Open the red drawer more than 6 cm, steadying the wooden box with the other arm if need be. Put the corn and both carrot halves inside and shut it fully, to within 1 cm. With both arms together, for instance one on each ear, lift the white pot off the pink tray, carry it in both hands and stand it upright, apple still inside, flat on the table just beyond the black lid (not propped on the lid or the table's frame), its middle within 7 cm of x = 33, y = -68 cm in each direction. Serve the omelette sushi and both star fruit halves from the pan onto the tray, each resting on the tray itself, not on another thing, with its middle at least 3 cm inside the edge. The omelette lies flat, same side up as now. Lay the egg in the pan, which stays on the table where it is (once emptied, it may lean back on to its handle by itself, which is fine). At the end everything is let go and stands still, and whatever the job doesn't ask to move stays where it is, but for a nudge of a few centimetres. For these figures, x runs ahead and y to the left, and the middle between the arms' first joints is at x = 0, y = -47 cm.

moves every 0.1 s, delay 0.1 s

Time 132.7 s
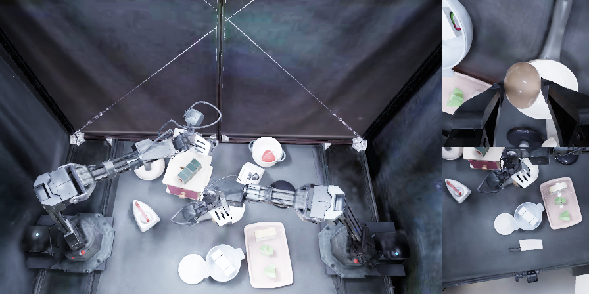C563 R509784327511598484456519588041 L500768394554565553418525552066

R523498530500498498490
R518496524
R514500521
R513506518500500499490
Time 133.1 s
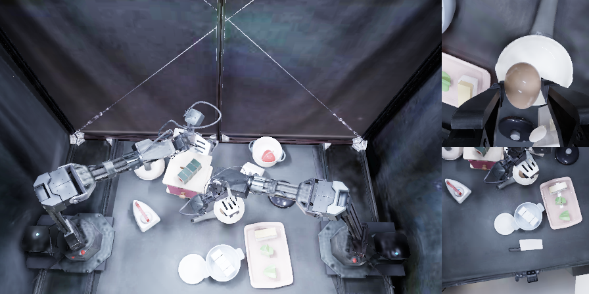C563 R515786334515598484454521586041 L500768394554565553418525552066

R509511513
R505515509
R502518506
R502518504
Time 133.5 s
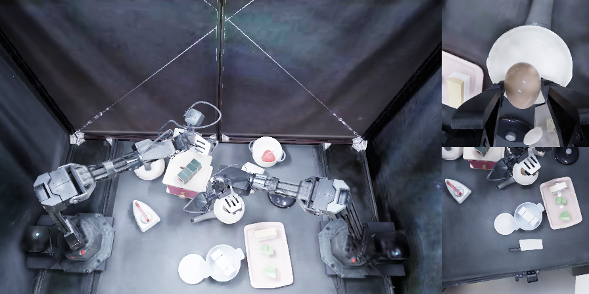C563 R517790336515598484453521586041 L500768394554565553418525552066

R502516504
R503510504
R502508504
R502507504
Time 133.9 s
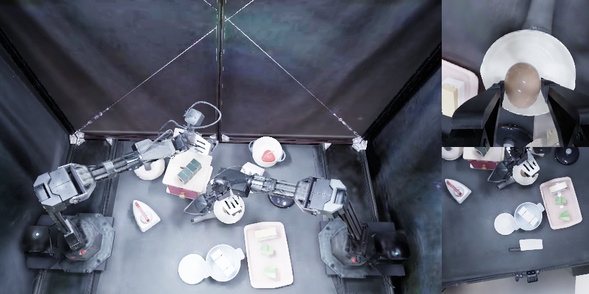C563 R517794336515598484453521586041 L500768394554565553418525552066

R502509504
R502508503
R502508504
R502508504
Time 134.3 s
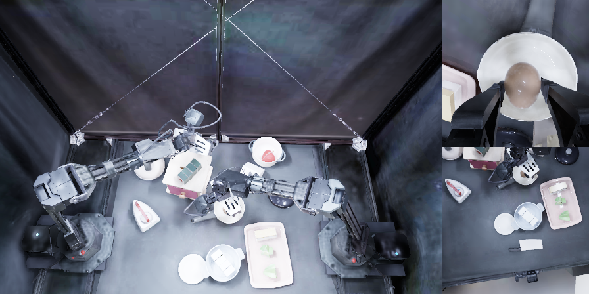C563 R517797336515598484453521586041 L500768394554565553418525552066

R502505503
R502503503
R502501504
R503501504
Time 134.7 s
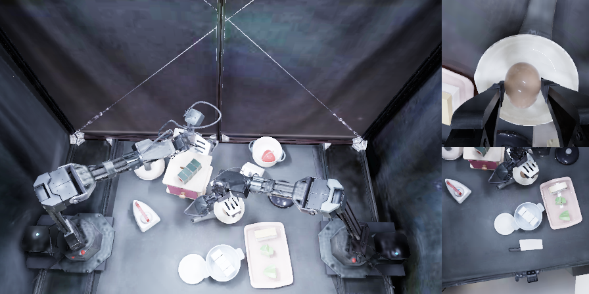C563 R517798336515598484453521586041 L500768394554565553418525552066

R503501503
R502501504
R501500503500501500514
R500500501500501500514
R500500500500500501512
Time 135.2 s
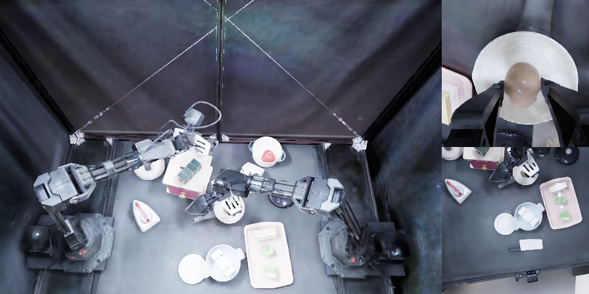C563 R517798337515598484454521586052 L500768394554565553418525552066

hold
hold
hold
R499498500
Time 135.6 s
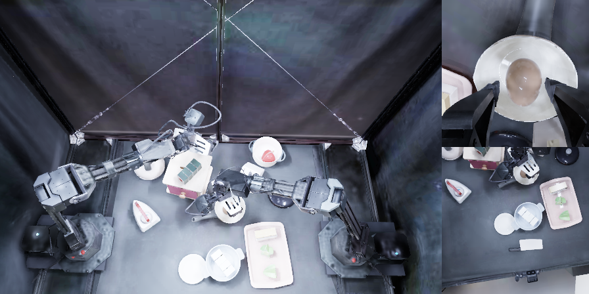C563 R518799337515598484454521586054 L500768394554565553418525552066

R499498501
hold
R500498500
hold
hold
R499498500
R499498500
R499498501
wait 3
R498489502
R498480503
R496469504
R495463504502500502500
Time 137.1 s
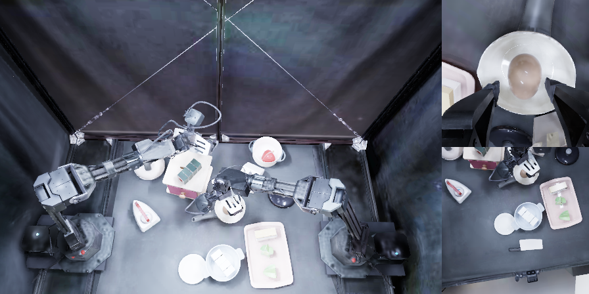C563 R518793337515597483454522586054 L500768394554565553418525552066

R499466497505500508500
R501470490507499515500
R508477483508498518500
R512483478508497517500
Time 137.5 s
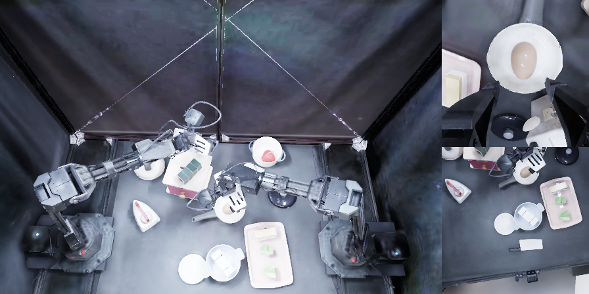C563 R519781336500600491451508587054 L500768394554565553418525552066

R518489478508497517514
R520493481508497517514
R514498487505498511508
R514503491504498509500
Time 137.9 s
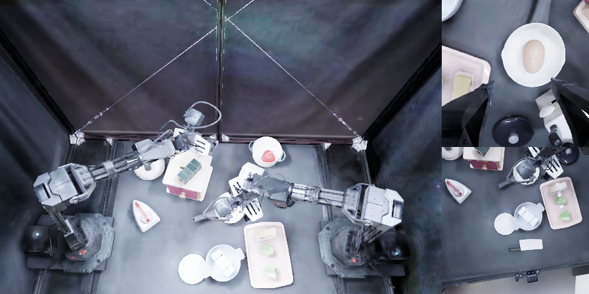C563 R526776329479598500449490586067 L500768394554565553418525552066

R516505492504498508500
R516504492504498509500
R511505493503498505500
R509508493502498503500
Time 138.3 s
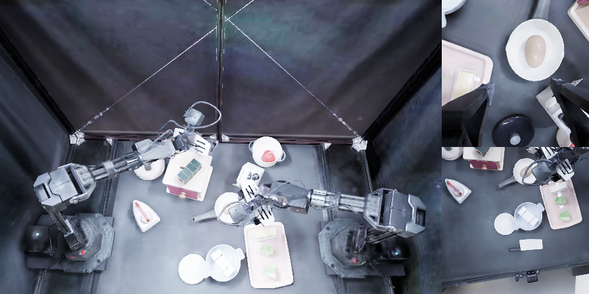C563 R532775328468595504450479584067 L500768394554565553418525552066

R508509493501499503500
R507508493501499503500
R506509494501499502500
R506510494501499501500
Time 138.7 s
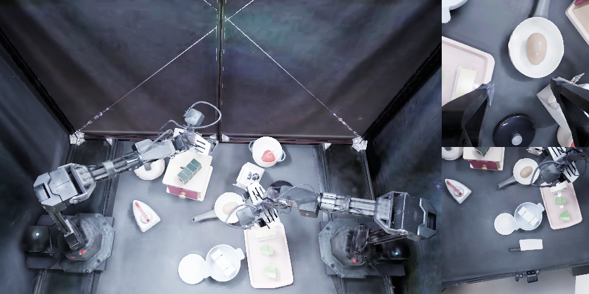C563 R535775327463593507450474583067 L500768394554565553418525552066

R506510494501499501500
R506509494501499502500
R504509495
R502509496
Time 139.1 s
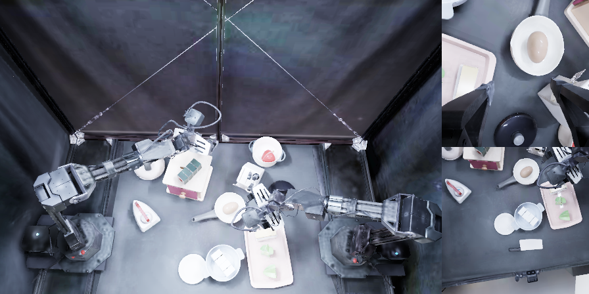C563 R537776326459591508451471582067 L500768394554565553418525552066

R500508496
R500509496
R500509496499499497500
R499509496
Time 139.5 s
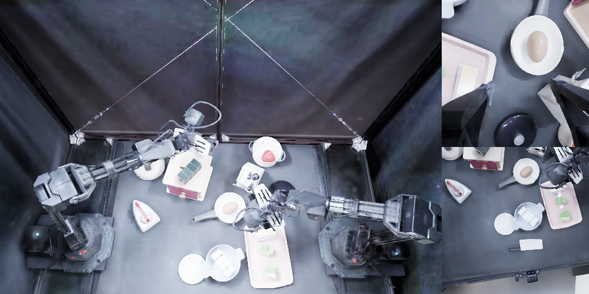C563 R537776326459591508451470582067 L500768394554565553418525552066

R500509498
R500505499
R499503499
hold
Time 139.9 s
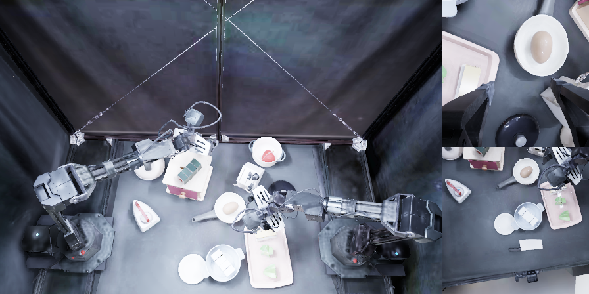C563 R537778325461592507450472582067 L500768394554565553418525552066

hold
hold
hold
hold
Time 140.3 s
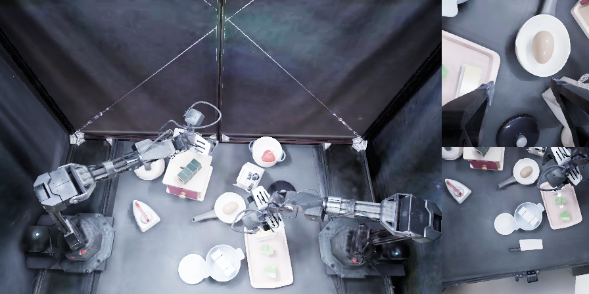C563 R537778325461592507450472582067 L500768394554565553418525552066

hold
hold
hold
hold
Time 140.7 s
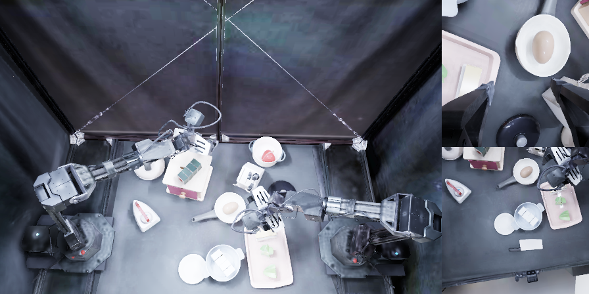C563 R537778325461592507450472582067 L500768394554565553418525552066

hold
hold
hold
hold
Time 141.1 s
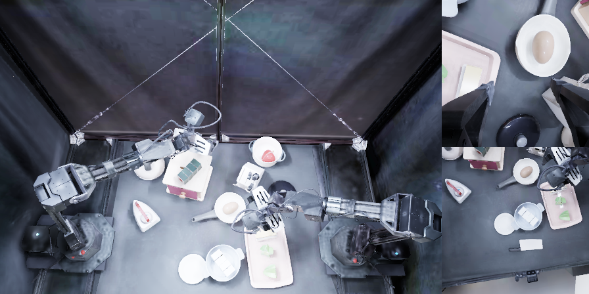C563 R537778325461592507450473582067 L500768394554565553418525552066

hold
hold
hold
hold
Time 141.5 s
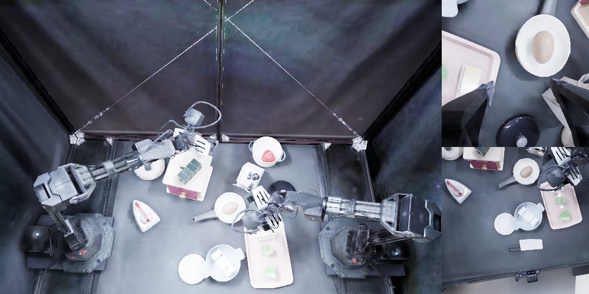C563 R537778325461592507450473582067 L500768394554565553418525552066

done
